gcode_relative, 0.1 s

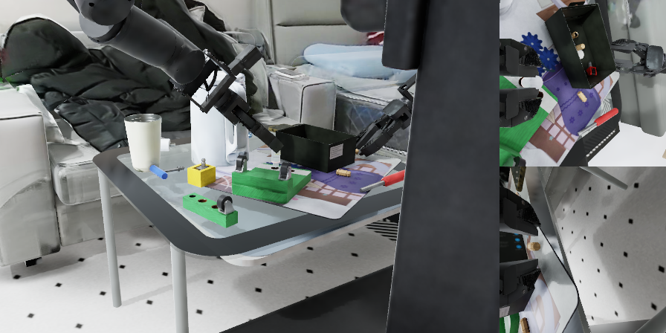R 337 -321 15, 35 61 -71, -87 50 0, 36. L 315 -21 81, -18 -70 -68, -97 26 0, 15. Camera -527 573 387, 80 -50 -33, -53 -85 0

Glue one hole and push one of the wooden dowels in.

T1 G91 G1 X0.0 Y-0.5 Z-0.2 A0.0 B0.0 C0.0 S35.9
T2 G91 G1 X0.0 Y0.0 Z0.0 A0.0 B0.0 C0.0 S0.0
